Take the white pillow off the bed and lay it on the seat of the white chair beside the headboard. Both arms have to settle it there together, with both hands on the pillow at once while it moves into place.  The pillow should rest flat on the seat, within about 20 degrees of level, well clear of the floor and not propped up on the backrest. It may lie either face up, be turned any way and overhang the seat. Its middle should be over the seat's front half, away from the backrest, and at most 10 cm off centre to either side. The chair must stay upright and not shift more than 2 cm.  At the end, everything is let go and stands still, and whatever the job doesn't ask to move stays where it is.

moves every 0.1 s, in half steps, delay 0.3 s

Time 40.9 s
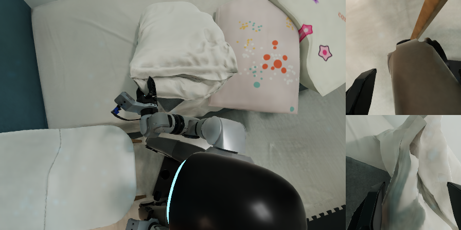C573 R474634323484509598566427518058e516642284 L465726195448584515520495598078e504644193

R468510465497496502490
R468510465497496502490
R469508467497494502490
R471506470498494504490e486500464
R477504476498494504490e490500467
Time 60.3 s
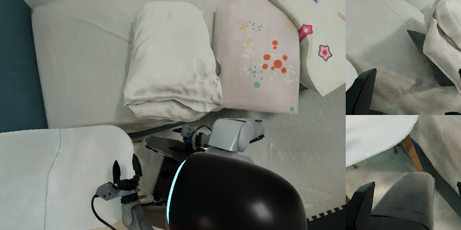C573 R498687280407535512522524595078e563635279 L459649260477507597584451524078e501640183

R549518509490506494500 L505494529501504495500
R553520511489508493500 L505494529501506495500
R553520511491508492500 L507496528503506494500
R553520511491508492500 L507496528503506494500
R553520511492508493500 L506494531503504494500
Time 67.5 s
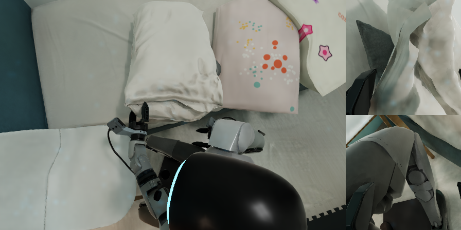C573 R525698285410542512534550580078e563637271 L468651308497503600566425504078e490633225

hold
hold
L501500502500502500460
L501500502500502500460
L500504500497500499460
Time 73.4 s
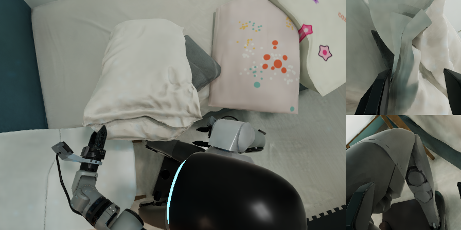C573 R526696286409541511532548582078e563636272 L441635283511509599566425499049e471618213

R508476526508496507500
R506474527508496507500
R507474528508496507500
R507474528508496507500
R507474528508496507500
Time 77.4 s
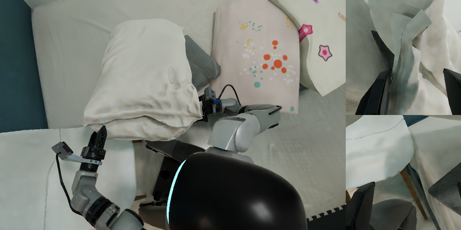C573 R512663306401511494497526596078e570622289 L441635283511509599566425499048e471618213

R480480502 L500500500497498495490
R483482503 L498500501497498495490
R484482504
R485484506 L498498501498498497490
R487484505
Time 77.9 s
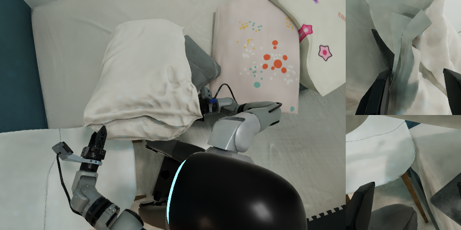C573 R508660306401511494497526596078e570620291 L441635282511510599564423501048e471618213

R486484503 L498498501498498497490
R488484502
R489486504
R489488504 L500500500498500497490
R489488504
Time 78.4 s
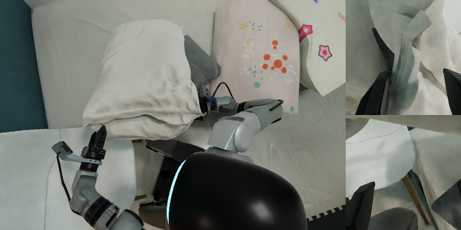C573 R506658306401511494497526596078e570619292 L441635283510511599563422502048e471618213

R490486503
R489486504 L499500498500498496490
R489486504
R489486504
R489486504 L500498500499498498490
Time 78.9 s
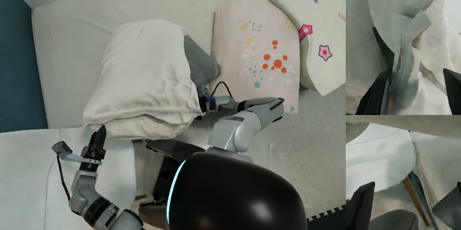C573 R505657306401511494497526596078e570617293 L441635283510512599561421503048e471618213

R489486504
R489486504 L500500500498498497490
R490486503
R490488503
R493490504
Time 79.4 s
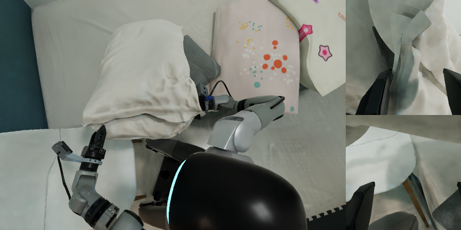C573 R504656307401511494497526596078e570616293 L441635283509512599560420504048e471618213

R493492504
R495492503
R495492503
R495494503
R497498502
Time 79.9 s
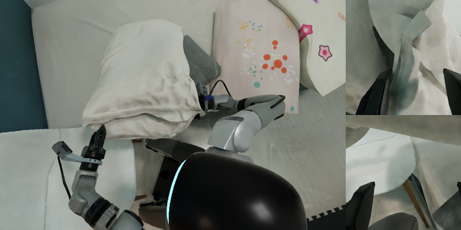C573 R503655307401511494497526596078e570616294 L441635283509513599559419505048e471618213

hold
hold
hold
hold
R501498502497500499500
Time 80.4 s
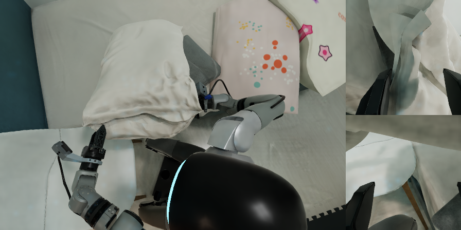C573 R503654307401510494496525597078e570616294 L441635283509513599559419505048e471618213

R505496504495500499500
R505496504493500500500
R504494507491502501500
R505494509490502499500
R505492509489502497500
R505492509489502497500
R505492509490502499500
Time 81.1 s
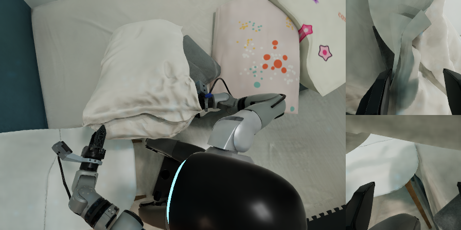C573 R503654307401511492495529596078e570615294 L441635283509513599559419505048e471618213

R502494508493502500500
R502494508493502500500
R504494507492502498500
R505494509492504498500
R505492509490502499500
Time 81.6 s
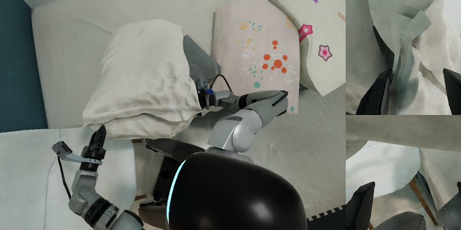C573 R504652308401512491495534594078e571612296 L441635283509513599559419505048e471618213

R505492509490502499500
R504494507493502500500
R502494508493502500500
R502494508493502500500
R505492509492502498500
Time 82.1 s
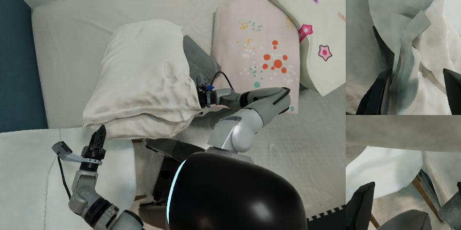C573 R505651309401514490496540592078e571610296 L441635283509513599559419505048e471618213

R504492507492504498500
R502490508493502500500
R501494506
R501494506
R502492508
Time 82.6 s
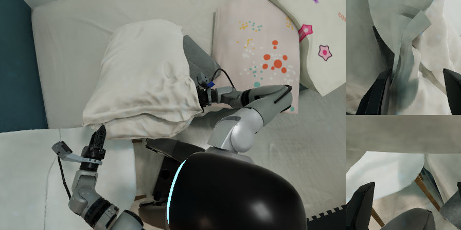C573 R506650310402515489497544590078e571607297 L441635283509513599559419505048e471618213

R501490509497504499500
R498488508
R498486508
R498488508
R497488506
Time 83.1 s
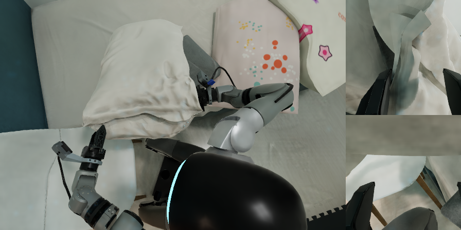C573 R506649310402516488497546589078e571606298 L441635283509513599559419505048e471618213

R497486506
R500500500500500500500
hold
hold
hold
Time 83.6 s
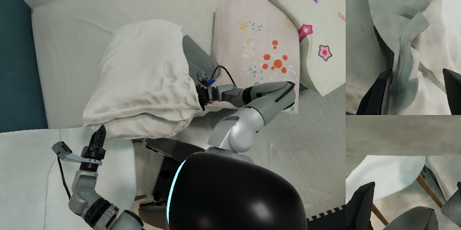C573 R506648311402517489498547588078e571605298 L441635283509513599559419506047e471618213

hold
R499500503
R500504504500502504500
R500506504500504504500
R500506504
R500506504499502503500
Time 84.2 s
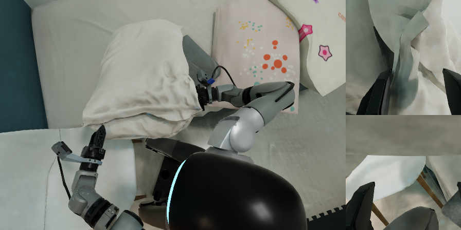C573 R506648311402516488497547588078e571605298 L441635283508513599559420505047e471618213

R500508504
R502510503498502504500
R502512503498504504500
R502512503
R502512503499502503500
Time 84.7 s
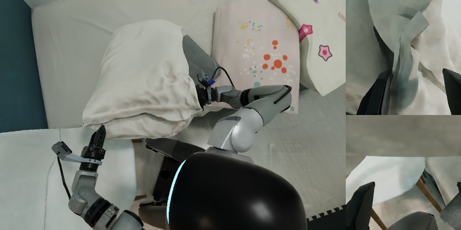C573 R505649312401512490496546589078e571608297 L441635283509513599559419505047e471618213

R503510501
R503510501499502503500
R501508502498502504500
R499508503
R499510503498502504500
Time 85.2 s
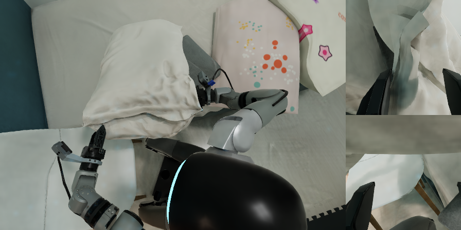C573 R505651312401508492497547588078e570612296 L441635283509513599559419505047e471618213

R499512503498502504500
R499512503498502504500
R499508503498502504500
R498508501
R496506500498502504500
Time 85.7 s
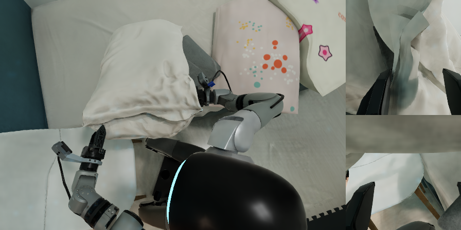C573 R504652313400503493496547588078e569616295 L441635283509513599559419505047e471618213

R496506500499502505500
R494506501
R495506503499500503500
R497504499
R497504499499500503500
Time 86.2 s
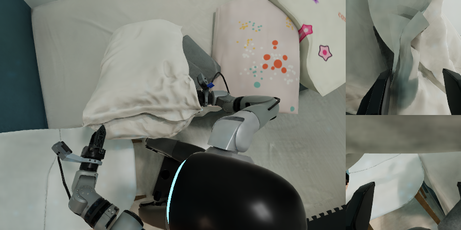C573 R503653313400499495495547588078e568619294 L441635283509513599559419505047e471618213

R496504500498502504500
R494506501499502505500
R494506501499502505500
R494506501
R496504500499500503500
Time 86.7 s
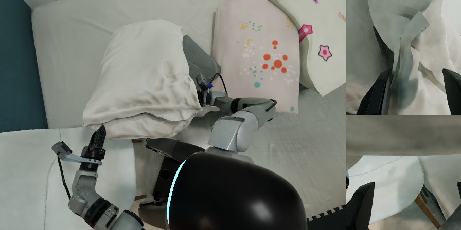C573 R501654314400496495494547588078e567622294 L441635283509513599559419505047e471618213

R497504499
R496504500499500505500
R496504500
R494504501499502505500
R494504501
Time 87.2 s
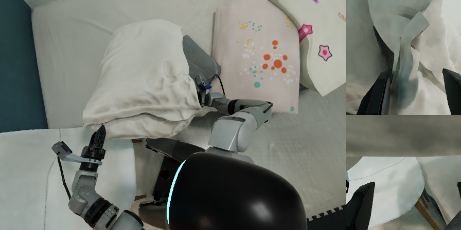C573 R500654314400492496493547588078e565625293 L441635283509513599559419505047e471618213

R494504501499502505500
R494504501
R496504500498502504500
R497500499
R497496502499500503500
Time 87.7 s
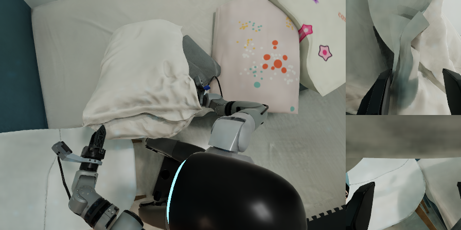C573 R498655314401488497492547588078e563627292 L441635283509513599559419505047e471618213

R495494503
R495492503499500503500
R498494504
R496490505
R498490504
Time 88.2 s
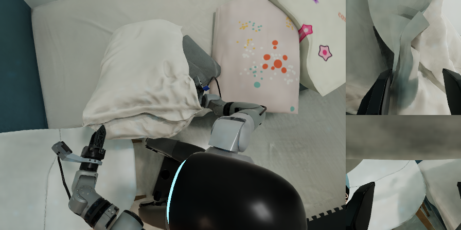C573 R497655314401486498491547588078e563629292 L441635283509513599559419505047e471618213

R498488504
R496486505
R496484505
R500500500500500500500
hold
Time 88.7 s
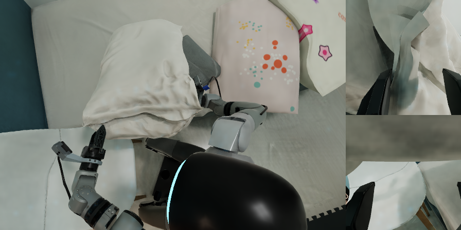C573 R497654314401486498492548587078e563628292 L441635283509513599559419505047e471618213

hold
hold
hold
L499500498500500500533
L499500498500500500533
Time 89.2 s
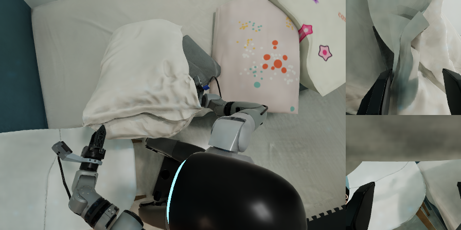C573 R497654314401487499492548587078e563628292 L441635283509513599559419505047e471618213

L499500498500500500525
L499498498500500500507
L497498499
L497500499
hold
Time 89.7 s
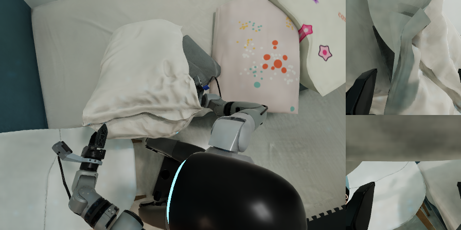C573 R497654314401487498492548587078e563628292 L441635283509513599559419505077e471618213

hold
hold
hold
hold
hold
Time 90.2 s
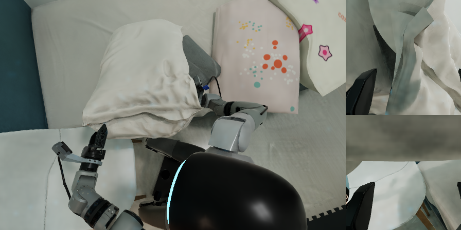C573 R497654314401487498492548587078e563628292 L441635282509513599559419505077e471618212

hold
L499494487
L498492473
L502476455499502503500
L506462446500502507500
L518440462495506519494
L527426487491510528494
L533418502489512534491
L532420500488512535494
